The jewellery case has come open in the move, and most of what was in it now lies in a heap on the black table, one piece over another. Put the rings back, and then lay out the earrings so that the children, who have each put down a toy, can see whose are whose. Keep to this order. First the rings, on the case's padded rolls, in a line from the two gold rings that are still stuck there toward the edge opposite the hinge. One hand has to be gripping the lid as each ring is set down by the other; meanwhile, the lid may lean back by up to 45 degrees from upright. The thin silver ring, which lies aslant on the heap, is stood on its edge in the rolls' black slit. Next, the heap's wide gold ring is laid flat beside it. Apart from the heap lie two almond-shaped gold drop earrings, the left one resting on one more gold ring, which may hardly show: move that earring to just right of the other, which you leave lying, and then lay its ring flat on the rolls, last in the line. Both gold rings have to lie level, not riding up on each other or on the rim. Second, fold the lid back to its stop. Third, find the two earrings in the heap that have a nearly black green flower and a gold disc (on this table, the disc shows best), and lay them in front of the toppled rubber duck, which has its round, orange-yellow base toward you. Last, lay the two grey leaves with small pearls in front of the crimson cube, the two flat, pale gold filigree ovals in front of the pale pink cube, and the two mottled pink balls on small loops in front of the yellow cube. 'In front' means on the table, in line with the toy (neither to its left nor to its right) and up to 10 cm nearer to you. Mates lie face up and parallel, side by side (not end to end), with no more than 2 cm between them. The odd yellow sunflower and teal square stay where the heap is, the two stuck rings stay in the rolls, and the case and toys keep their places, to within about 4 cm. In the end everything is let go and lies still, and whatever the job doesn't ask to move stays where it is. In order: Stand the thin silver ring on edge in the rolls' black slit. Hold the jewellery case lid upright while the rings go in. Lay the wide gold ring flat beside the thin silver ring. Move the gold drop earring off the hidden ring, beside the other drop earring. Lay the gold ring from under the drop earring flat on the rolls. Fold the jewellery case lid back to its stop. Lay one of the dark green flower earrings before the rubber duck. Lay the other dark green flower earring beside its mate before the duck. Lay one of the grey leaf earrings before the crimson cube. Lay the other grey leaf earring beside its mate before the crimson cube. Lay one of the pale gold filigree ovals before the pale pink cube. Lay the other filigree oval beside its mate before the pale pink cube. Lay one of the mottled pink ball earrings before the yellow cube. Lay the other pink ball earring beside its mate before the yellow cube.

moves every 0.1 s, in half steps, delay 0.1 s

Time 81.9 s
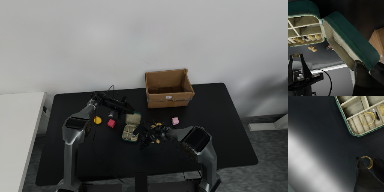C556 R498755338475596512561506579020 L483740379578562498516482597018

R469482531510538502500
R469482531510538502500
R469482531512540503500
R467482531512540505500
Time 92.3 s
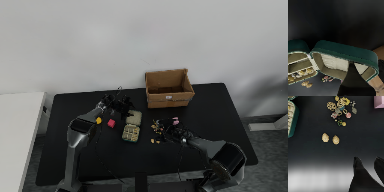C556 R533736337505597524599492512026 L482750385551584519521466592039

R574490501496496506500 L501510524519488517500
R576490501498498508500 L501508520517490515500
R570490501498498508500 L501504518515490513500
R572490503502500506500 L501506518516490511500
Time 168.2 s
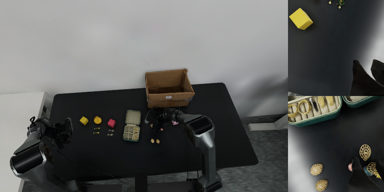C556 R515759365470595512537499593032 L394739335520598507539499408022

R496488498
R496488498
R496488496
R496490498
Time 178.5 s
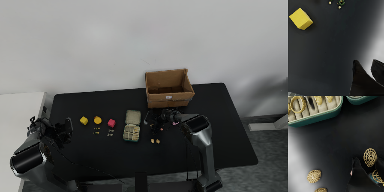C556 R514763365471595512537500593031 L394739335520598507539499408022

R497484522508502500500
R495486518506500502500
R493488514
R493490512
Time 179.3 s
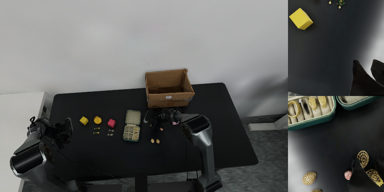C556 R513762368471594516537496593031 L394739335520598507539499408022

hold
hold
R498506500
R494510502
R496514502
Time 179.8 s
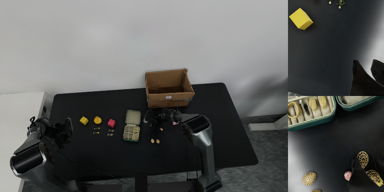C556 R513762368470594516537496593031 L394739335520598507539499408022

R498518500
R500520496
R500518496
R500516496
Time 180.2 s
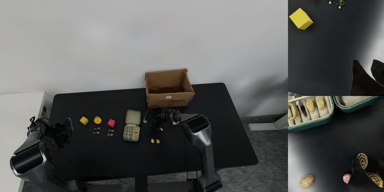C556 R513763369470594516538496593031 L394739335520598507539499408022

R500514496
R500512496
R500510496
R500510494
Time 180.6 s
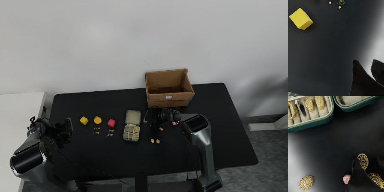C556 R513763369470594516538496593031 L394739335520598507539499408022

R500508496
R500506496
R500504496
R500504496
R500504496
R500504496
R500504498
R500504498500500500495
R500504498500500500495
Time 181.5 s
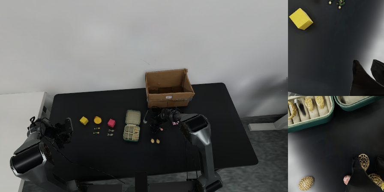C556 R513764369470594516538496593030 L394739335520598507539499408022

R500504496500500498495
R500504494498500498495
R502504494498500500495
R502502492498500500495
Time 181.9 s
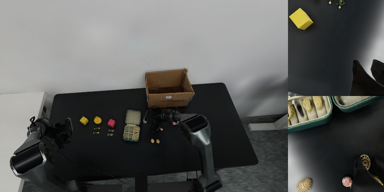C556 R513764370470594518538495592024 L394739335520598507539499408022

R502502492498500500495
R502504492496500500495
R502502492496500500495
R502502492496500500495
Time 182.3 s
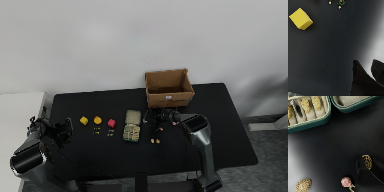C556 R512764370470594518538494592019 L394739335520598507539499408022

R502502492496500500495
R502502492498500500495
R502502492498498500507
R502502494
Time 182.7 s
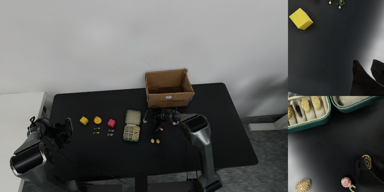C556 R513764370470594518538494592018 L394739335520598507539499408022

R502502494
R502502494
R502502494
R502502494
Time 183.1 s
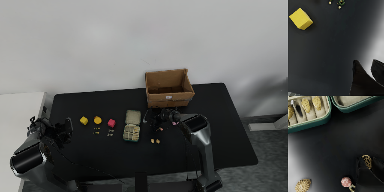C556 R512764370470594518538494592018 L394739335520598507539499408022

R502502496
R502502496
R502502496
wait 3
R500498500
R500496502
R500490500
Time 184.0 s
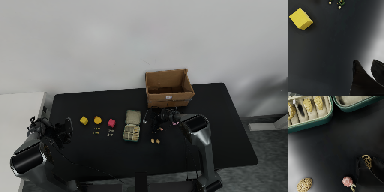C556 R512764369470594518538495593018 L394739335520598507539499408022

R500486504
R502478506
R500470510
R499470514
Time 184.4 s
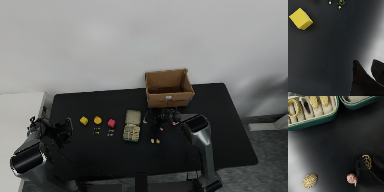C556 R513764368470594514537497593018 L394739335520598507539499408022

R497472522508502500500
R493472530512504503500
R493472532512504503500
R492472534514502503500
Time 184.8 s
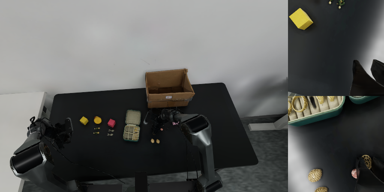C556 R514763365472595511536500593018 L394739335520598507539499408022

R492472534514502503500
R493474532512502503500
R493480526510502502500
R493488520508502502500
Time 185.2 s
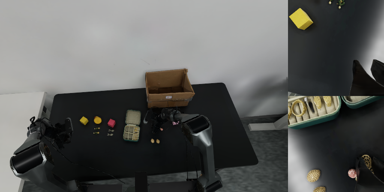C556 R513762366471595513537499593018 L394739335520598507539499408022

R497494512
R498498506
hold
hold
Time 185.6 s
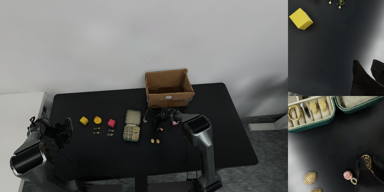C556 R513760368471594516538496593018 L394739335520598507539499408022

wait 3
R500488500
R500478500
R504460498498498500500
R510448494
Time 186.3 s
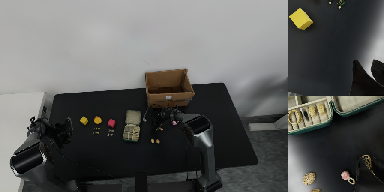C556 R513758370470594518538494592018 L394739335520598507539499408022

R539456484494486496500
R565470477494478492500
R575486475494474492500
R584500468494472492500
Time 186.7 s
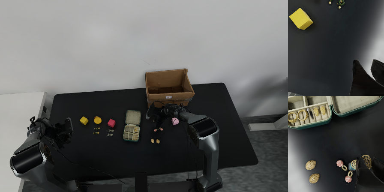C556 R517749370470594517532494594018 L394739335520598507539499408022

R588508464492470492500
R588510464492470492500
R586516464492468492500
R586522462492466492500
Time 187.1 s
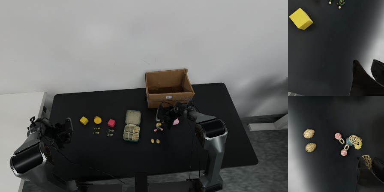C556 R530749368472595513519493598018 L394739335520598507539499408022

R580526462490468492500
R566536465490472494500
R551544468490476496500
R539548468490480496500
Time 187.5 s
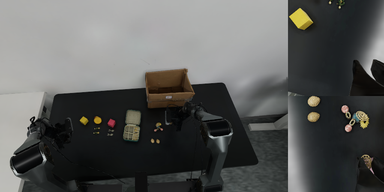C556 R542750365474596508503492600018 L394739335520598507539499408022

R527542469490486498500
R517540475492490498500
R513538479492494498500
R511538478492496500500
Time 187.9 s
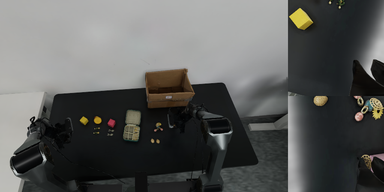C556 R546755363475597504494494600018 L394739335520598507539499408022

R509530478492498500500
R507528480492500500500
R505530480492500500500
R503534480492500500500
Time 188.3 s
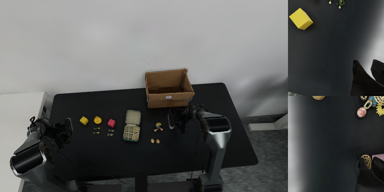C556 R547758364476597504492494600018 L394739335520598507539499408022

R503534480494500500500
R503528478494500502500
R503522478492500502500
R503518480492500500500
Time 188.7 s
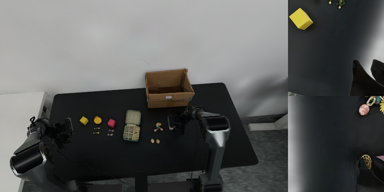C556 R547761364476597505493493599018 L394739335520598507539499408022

R505516478492500500514
R505516478492500500507
R505516480492500500500
R503514482492500500500
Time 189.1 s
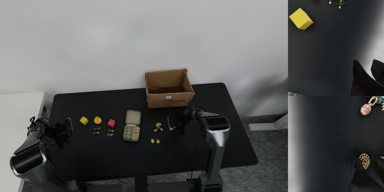C556 R547761363475597504493494600027 L394739335520598507539499408022

R503508488
R500504492
R500502494
R500502494
R500502494
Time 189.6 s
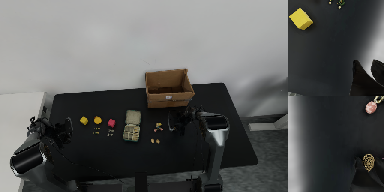C556 R548763362476597502493496600026 L394739335520598507539499408022

R500502496
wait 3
R500490498
R500478498
R498458500500504500500
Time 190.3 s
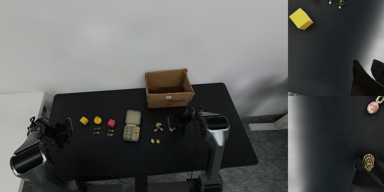C556 R548763361476597501492497600026 L394739335520598507539499408022

R496438504502510498500
R487438511504526494509
R479448513504538492509
R473460513504546490506
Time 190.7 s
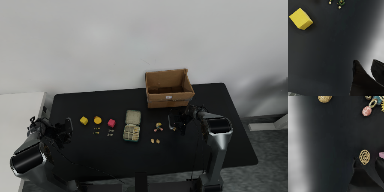C556 R548757360477597500498499600029 L394739335520598507539499408022

R471464513506550492500
R471466517508552492500
R471468519508552492500
R469472523510552492500
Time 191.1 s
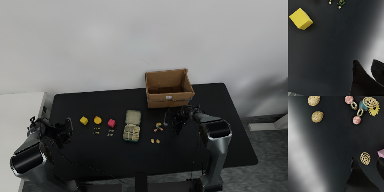C556 R544753359483599503524501597034 L394739335520598507539499408022

R467474523510550494500
R463476526512550495500
R461476528512550495500
R457474532514552495500
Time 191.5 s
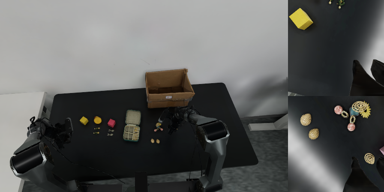C556 R540752359493600506553499585034 L394739335520598507539499408022

R457476532514552495500
R457482528512552495500
R457486524510550496500
R457488520508550496500
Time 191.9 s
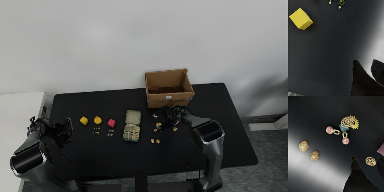C556 R535750361501599511575492566034 L394739335520598507539499408022

R457486520508550496500
R457486520508550494500
R455486518508550494500
R455486518508550494500
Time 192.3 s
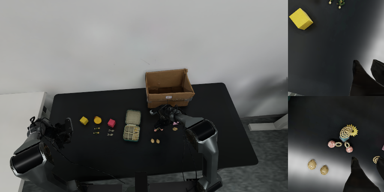C556 R530750362509599511590487542034 L394739335520598507539499408022

R455486516510550494500
R457488516510550494500
R457490516510550494500
R457492516508550496500
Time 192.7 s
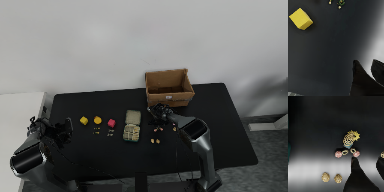C556 R524751363518598509597481515034 L394739335520598507539499408022

R455492514508550496500
R459496514508548496500
R463502514508544496500
R471500515508530498500
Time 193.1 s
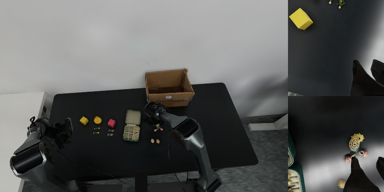C556 R520752364525597504596476487034 L394739335520598507539499408022

R481500515508514500500
R487500515506504502500
R489502518506500504500
R489502520506500504500
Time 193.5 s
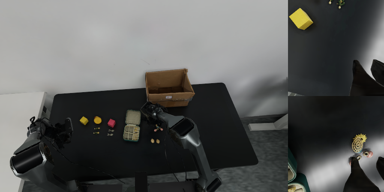C556 R519755365528596502594473478034 L394739335520598507539499408022

R487502521508500504500
R487502523508500506500
R487496523510500506500
R485492523510500506500
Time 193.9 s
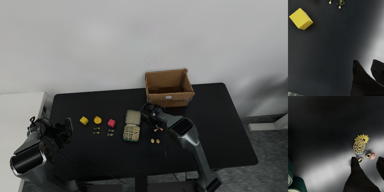C556 R519757365529596501594472478034 L394739335520598507539499408022

R485488521508500506500
R485488519508500506500
R485488519508500506500
R487488517508500506500
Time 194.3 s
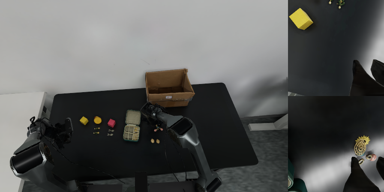C556 R519757365529596502594473478034 L394739335520598507539499408022

R487490515508500506500
R491492512506500504500
R496492508
R498492506
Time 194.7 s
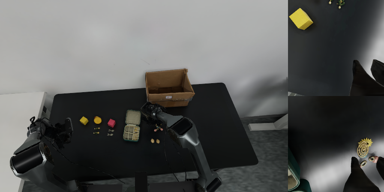C556 R518757367527596504594475477034 L394739335520598507539499408022

R498494504
R500496502
hold
hold
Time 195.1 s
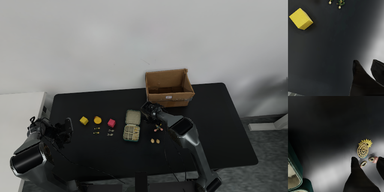C556 R517756367526596505594476477034 L394739335520598507539499408022

hold
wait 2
R508512500500504498500
R514520503500506498500
R516526503500508498500
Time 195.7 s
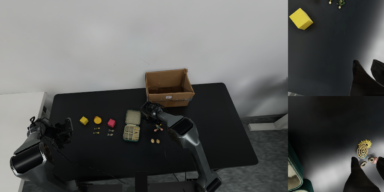C556 R517756368526596506594476477034 L394739335520598507539499408022

R514526499
R512530495
R512530493
R512532493
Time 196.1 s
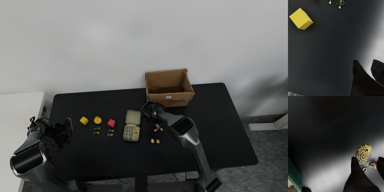C556 R519757370526596507593477473034 L394739335520598507539499408022

R512532493
R510528490
R510526490
R508524490
